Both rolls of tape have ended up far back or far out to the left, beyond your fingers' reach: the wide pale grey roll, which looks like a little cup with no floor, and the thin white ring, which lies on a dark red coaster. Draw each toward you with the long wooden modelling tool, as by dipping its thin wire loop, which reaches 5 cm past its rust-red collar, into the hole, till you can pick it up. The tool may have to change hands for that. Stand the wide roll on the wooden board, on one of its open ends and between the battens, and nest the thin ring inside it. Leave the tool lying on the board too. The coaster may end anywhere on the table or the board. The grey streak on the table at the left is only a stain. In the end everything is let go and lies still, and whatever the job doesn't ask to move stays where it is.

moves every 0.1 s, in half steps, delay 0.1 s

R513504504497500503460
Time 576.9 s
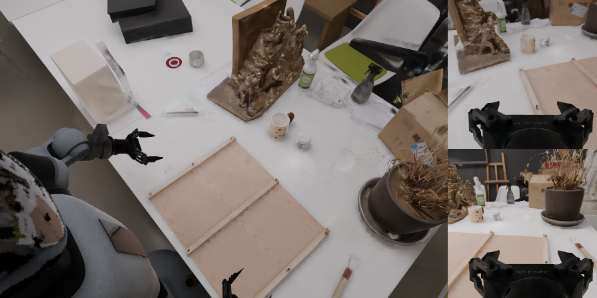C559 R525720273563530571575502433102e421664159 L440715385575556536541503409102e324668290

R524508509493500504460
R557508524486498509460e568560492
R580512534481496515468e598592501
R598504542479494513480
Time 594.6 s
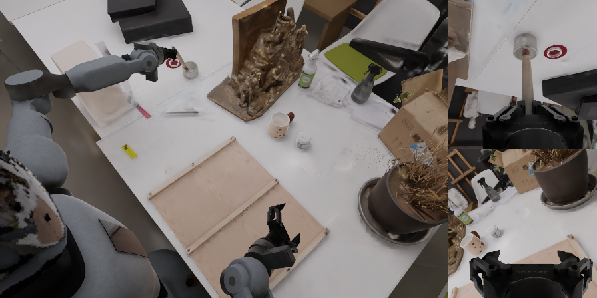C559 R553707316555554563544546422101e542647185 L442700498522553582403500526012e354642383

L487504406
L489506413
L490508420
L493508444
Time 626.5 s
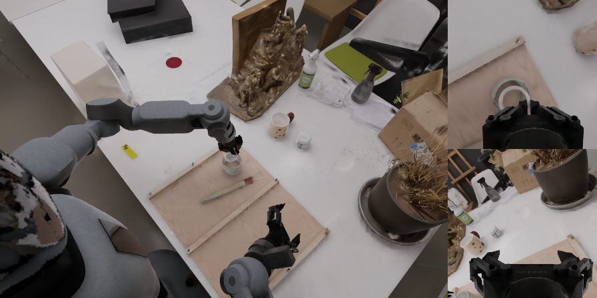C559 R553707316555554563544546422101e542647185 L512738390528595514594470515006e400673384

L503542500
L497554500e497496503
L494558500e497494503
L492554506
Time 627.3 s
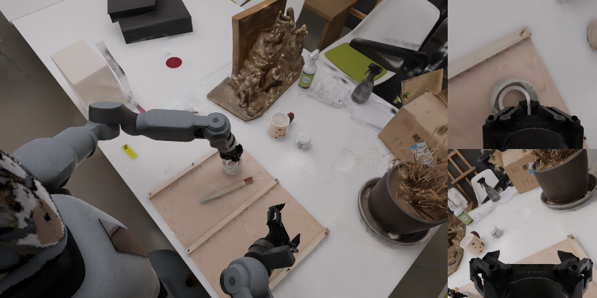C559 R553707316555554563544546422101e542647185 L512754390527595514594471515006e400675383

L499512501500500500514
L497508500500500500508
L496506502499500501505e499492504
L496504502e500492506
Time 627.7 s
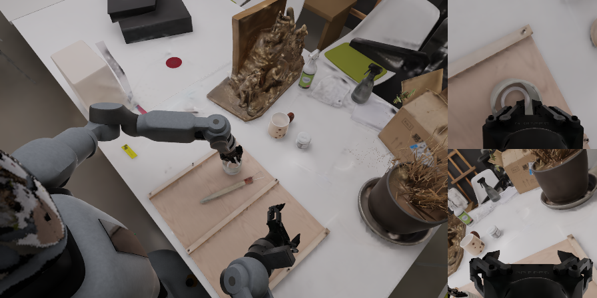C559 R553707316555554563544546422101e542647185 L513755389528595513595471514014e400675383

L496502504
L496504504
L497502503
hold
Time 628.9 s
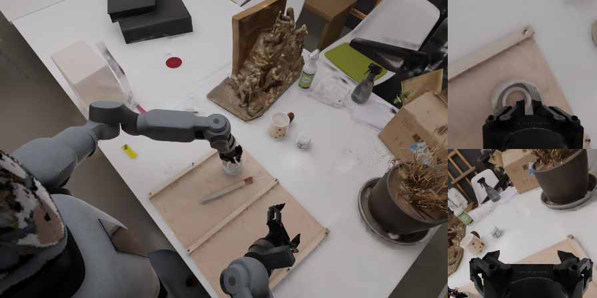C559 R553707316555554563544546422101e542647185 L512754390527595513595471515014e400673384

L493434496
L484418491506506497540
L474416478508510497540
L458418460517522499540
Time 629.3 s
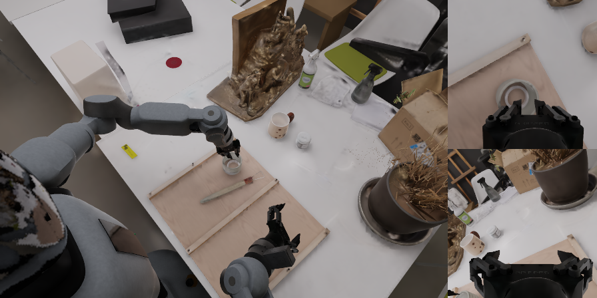C559 R553707316555554563544546422101e542647185 L507740389527595515595471512043e395668387

L447420448524532498540
L446432441524534498540e450446519
L450442445520530499534e460448517
L468460461514522500518
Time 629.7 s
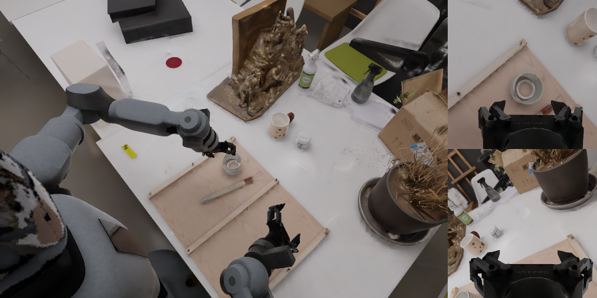C559 R553707316555554563544546422101e542647185 L496726380531592524595471488094e387660390

L481474474510514498507
L491488486506506500500
L498496493e502488504
Le502488504
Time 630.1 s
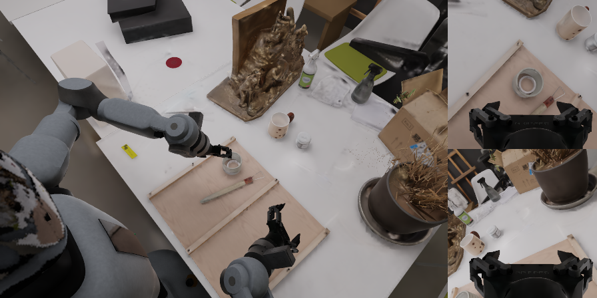C559 R553707316555554563544546422101e542647185 L494723377533591527594471481100e384657391

hold
hold
hold
hold
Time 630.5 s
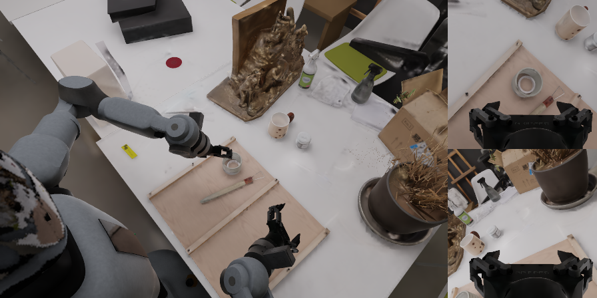C559 R553707316555554563544546422101e542647185 L494722377533590527594471480100e384656391

hold
hold
hold
hold
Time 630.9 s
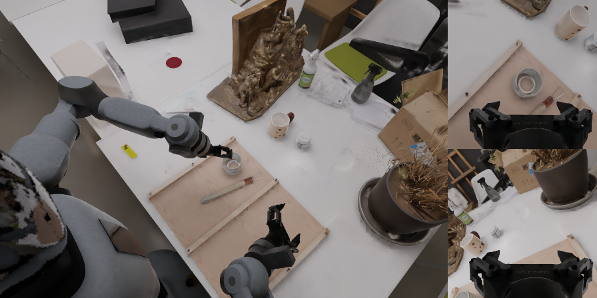C559 R553707316555554563544546422101e542647185 L494722377533590527594471481100e384656391

hold
hold
hold
hold
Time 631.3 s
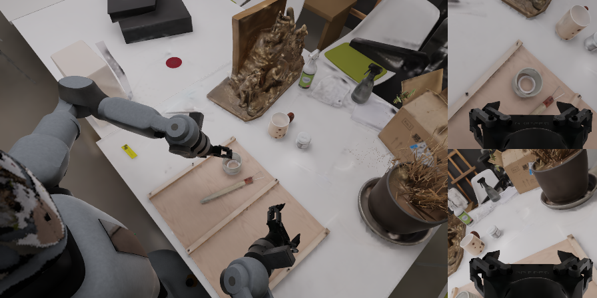C559 R553707316555554563544546422101e542647185 L494722377533590527594471481100e384656391

hold
hold
hold
hold
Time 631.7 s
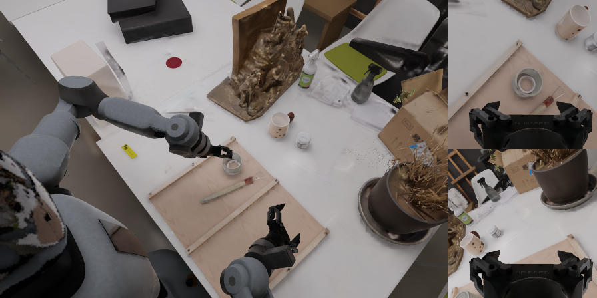C559 R553707316555554563544546422101e542647185 L494722377533590527594471481100e384656391

done
